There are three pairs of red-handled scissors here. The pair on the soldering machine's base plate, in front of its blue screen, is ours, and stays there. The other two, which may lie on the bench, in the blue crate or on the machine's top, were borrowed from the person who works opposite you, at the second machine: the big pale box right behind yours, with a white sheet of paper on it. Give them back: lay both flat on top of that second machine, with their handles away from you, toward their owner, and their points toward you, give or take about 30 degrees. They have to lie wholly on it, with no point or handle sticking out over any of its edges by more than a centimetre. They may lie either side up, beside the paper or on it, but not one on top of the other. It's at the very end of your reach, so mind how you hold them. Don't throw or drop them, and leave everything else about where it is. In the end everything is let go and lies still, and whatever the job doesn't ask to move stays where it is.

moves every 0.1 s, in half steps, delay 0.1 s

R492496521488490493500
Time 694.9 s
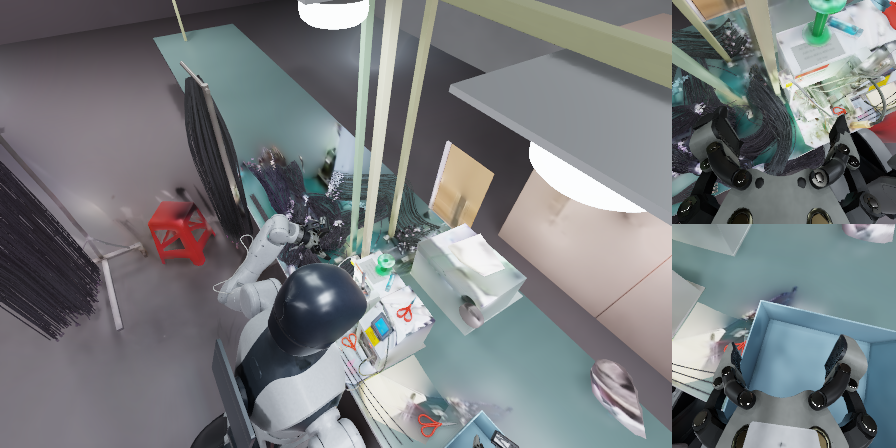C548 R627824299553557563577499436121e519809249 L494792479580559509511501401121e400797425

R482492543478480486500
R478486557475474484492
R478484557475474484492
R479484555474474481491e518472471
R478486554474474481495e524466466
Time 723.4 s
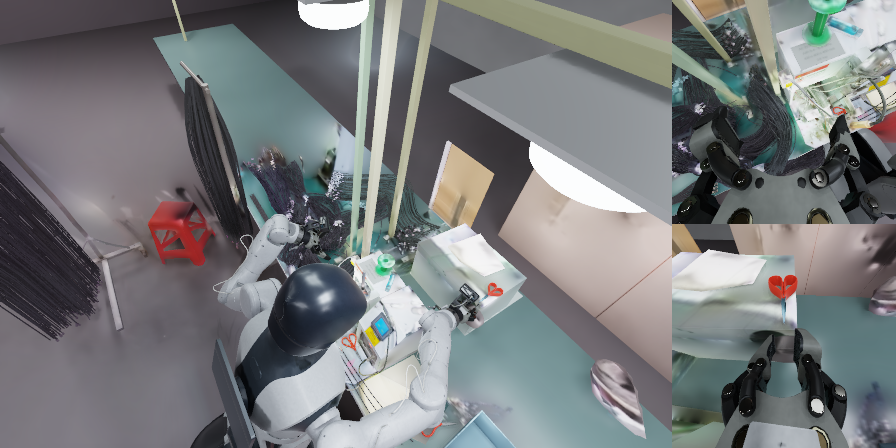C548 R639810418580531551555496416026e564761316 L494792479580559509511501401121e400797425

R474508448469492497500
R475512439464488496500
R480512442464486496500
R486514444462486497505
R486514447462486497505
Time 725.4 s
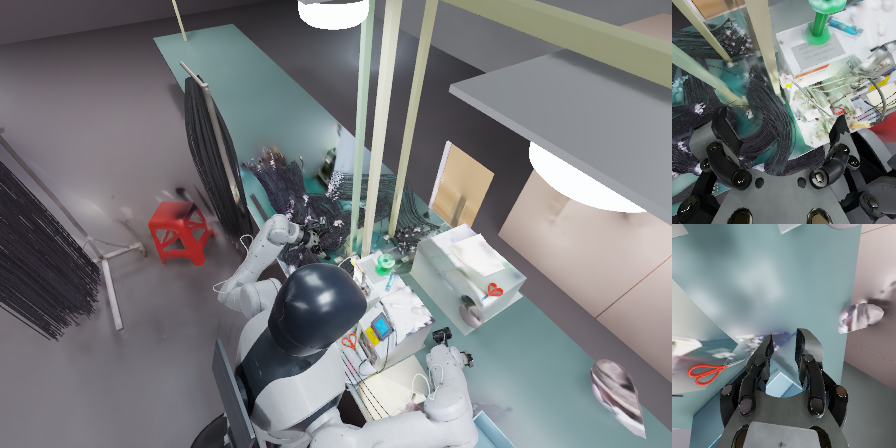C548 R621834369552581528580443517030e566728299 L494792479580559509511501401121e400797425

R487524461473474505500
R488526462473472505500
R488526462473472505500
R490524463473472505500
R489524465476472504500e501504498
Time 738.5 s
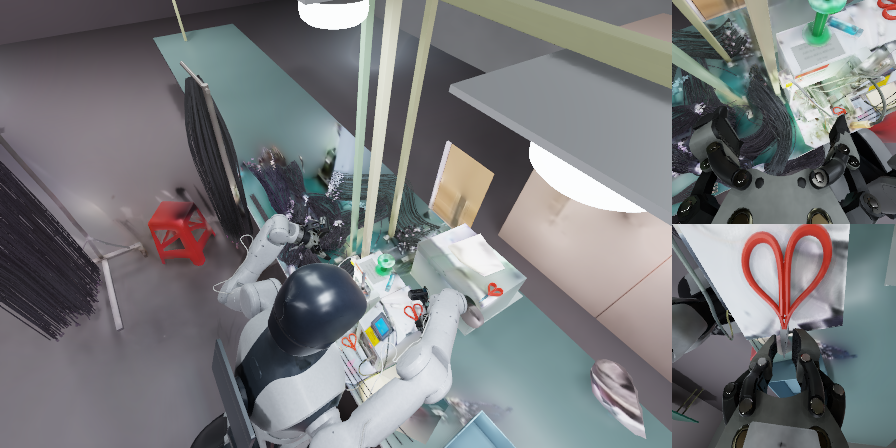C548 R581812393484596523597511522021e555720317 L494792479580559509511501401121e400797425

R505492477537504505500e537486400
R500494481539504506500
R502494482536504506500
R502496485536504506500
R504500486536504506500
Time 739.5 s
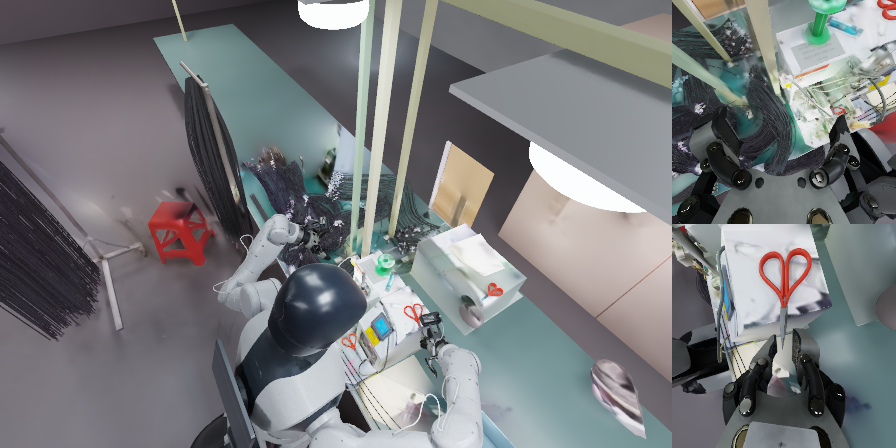C548 R582811388481563576597503522021e566727281 L494792479580559509511501401121e400797425

R502506489536504506500
R502506489536504506500
R500508488535504508500
R501508491536504506500e506566468
R506508490536504506500e504570474
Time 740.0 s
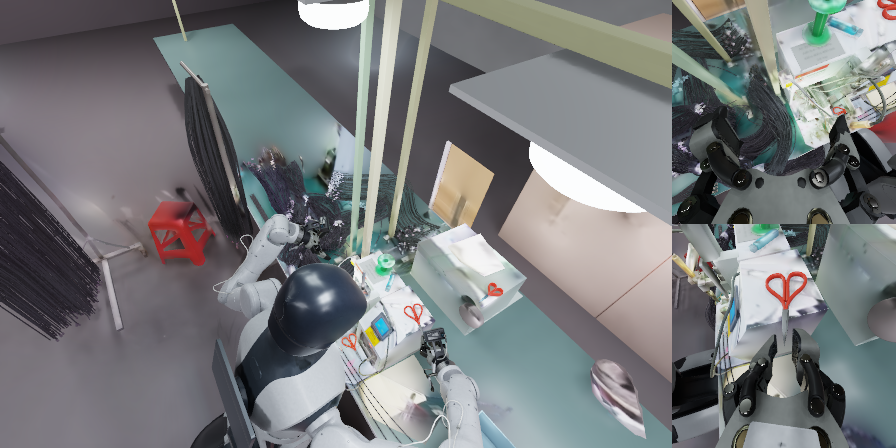C548 R582811387480534592598500521021e568739273 L494792479580559509511501401121e400797425

R505508492520504506500
R503508495
R502500501
hold
hold
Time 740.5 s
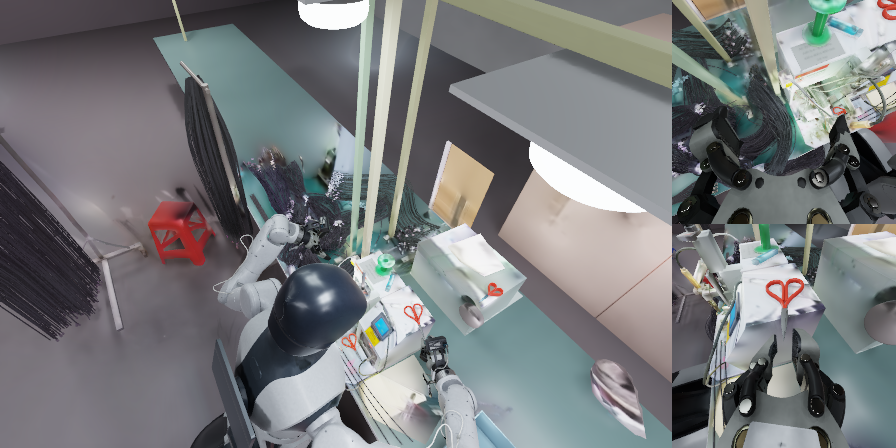C548 R583812386481525595598501520021e569746270 L494792479580559509511501401121e400797425

R502500501500500500480
R502500501500500500480
R500500500500500500490
hold
hold
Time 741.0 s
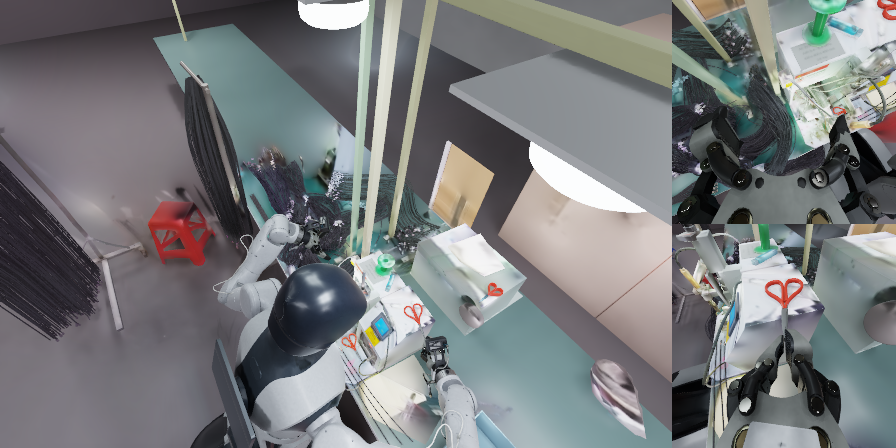C548 R583812386481525595598501520002e569745271 L494792479580559509511501401121e400797425

hold
R519470514496506500500
R540440530493510500500
R554440546491516499499
R557464552489522498499
R542484543489518498499e503496521
R541488544491520499499e504502524
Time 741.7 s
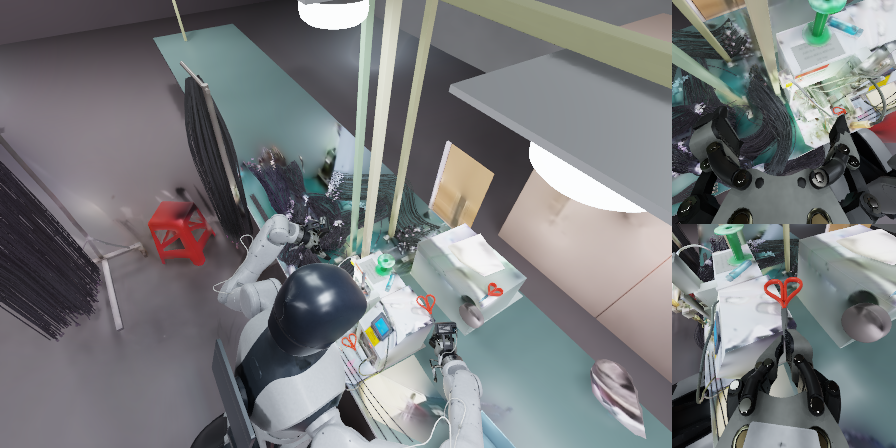C548 R594804395495535594600502505002e569740275 L494792479580559509511501401121e400797425

R550492548490526501499
R538494541493518500499
R537492542494518498499
R551496546494526498499
R535496541496520500499
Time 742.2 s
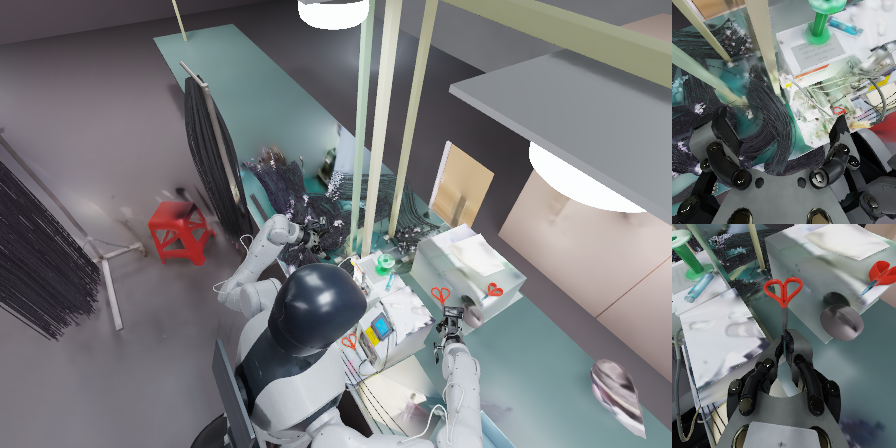C548 R607802405515541590598502482002e570740283 L494792479580559509511501401121e400797425

R535498541497522498499e503516537
R549500545497528498499e503524544
R532498539500520500499
R532500539501522498499
R548504544501530498499
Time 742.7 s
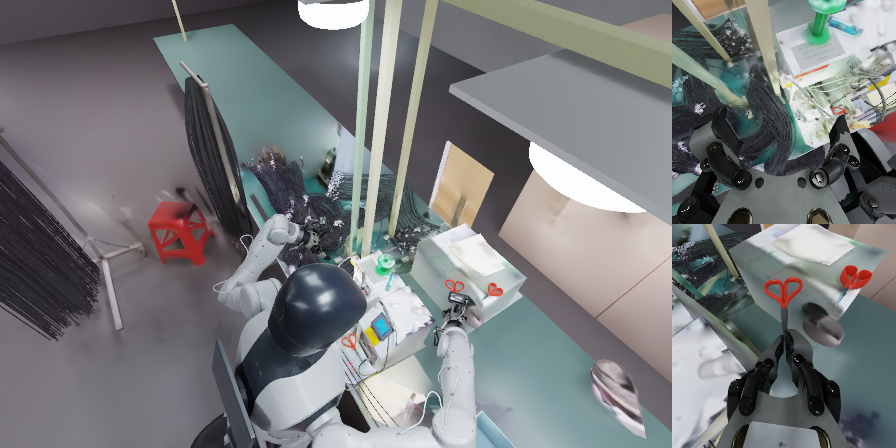C548 R619802415537542583591500459002e570744295 L494792479580559509511501401121e400797425

R529502537501518498499
R527504536502520497499
R548506540505530496499
R550508553509530494499
R542512553510528492500e475558577
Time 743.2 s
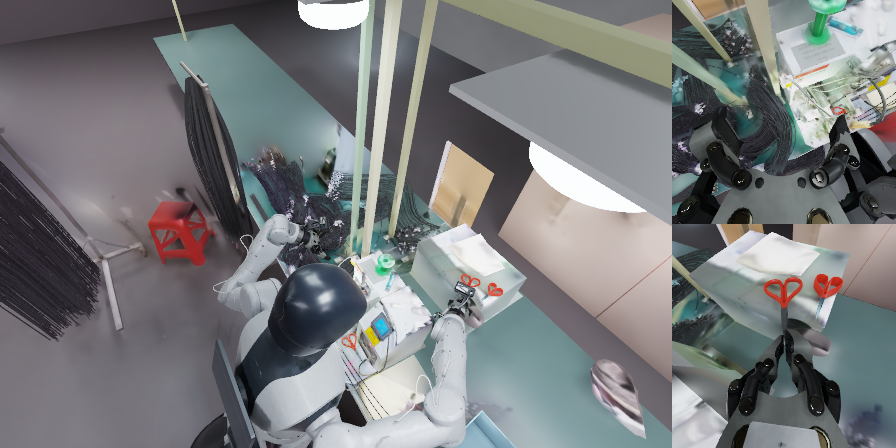C548 R629803424555538574580499441002e567750307 L494792479580559509511501401121e400797425

R532510539508520495500e477550559
R522514533506510499499
R525510528501506498500
R523510524
R515506521501502498500
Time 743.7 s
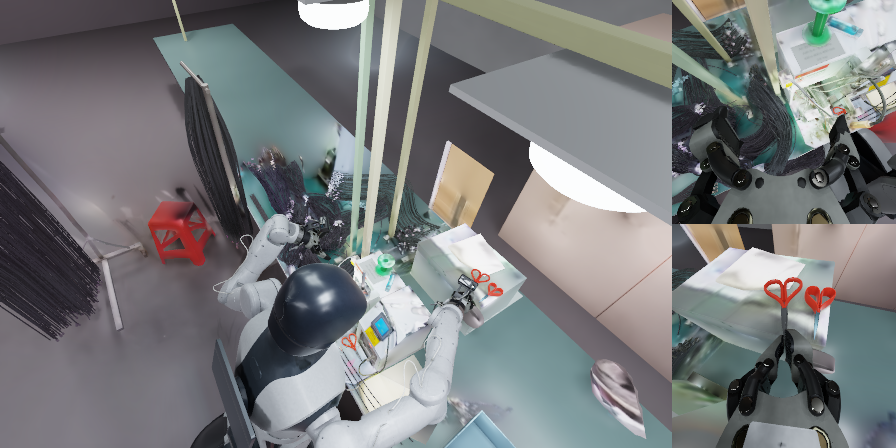C548 R636806432563535569574500433002e562759321 L494792479580559509511501401121e400797425

R515506514
R511508512501502498500
R511504512
R510506511501502498500
R510504511
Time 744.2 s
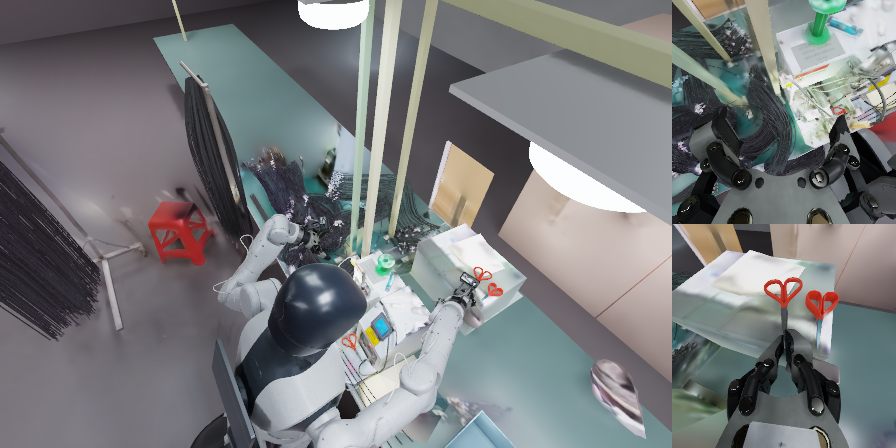C548 R640808435565533569573500431002e556763329 L494792479580559509511501401121e400797425

R508506510
R504502505
hold
hold
hold
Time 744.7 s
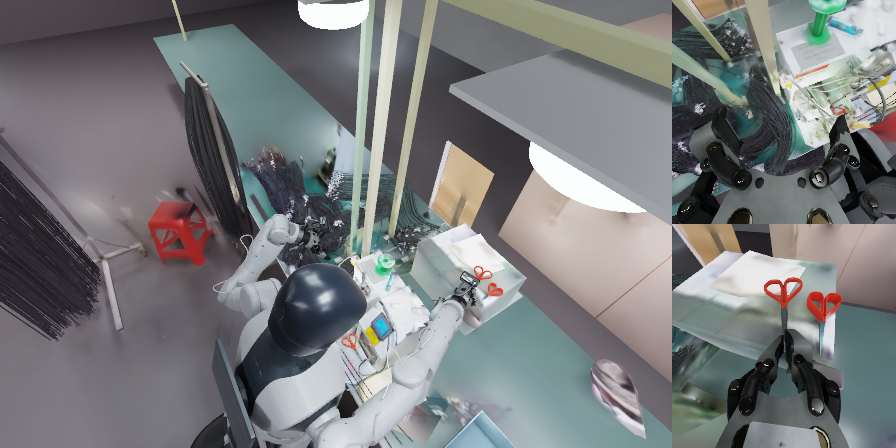C548 R640808436565533569573500431002e552766333 L494792479580559509511501401121e400797425

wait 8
R499506502500504500500
R499512502
R495514504
R493516503502504501500
R496516502
